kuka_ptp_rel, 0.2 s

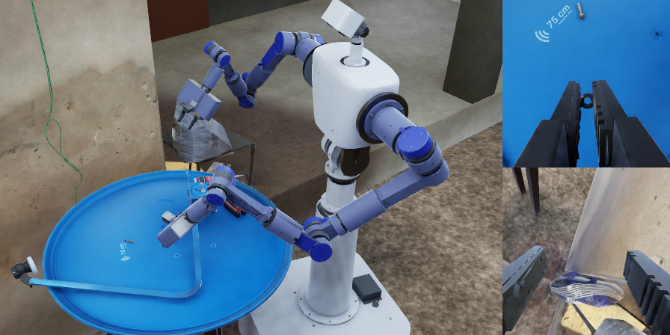R joints -78 51 105 -141 47 114 -13, 456 -424 175, 58 2 -82, 49 -80 33, 45. L joints 35 100 -74 -72 -28 90 22, 664 168 155, 40 -51 -77, -78 -62 1, 7. Camera 875 1474 1288, -28 -78 -56, -94 34 0

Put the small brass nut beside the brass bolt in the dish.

R: PTP_REL {A1 2.26, A2 2.88, A3 -7.24, A4 -1.58, A5 -5.96, A6 1.49, A7 6.70}
R: GRIP(43.9)
L: PTP_REL {A1 -4.88, A2 3.56, A3 0.89, A4 11.89, A5 0.90, A6 -7.27, A7 -1.40}
L: GRIP(2.4)
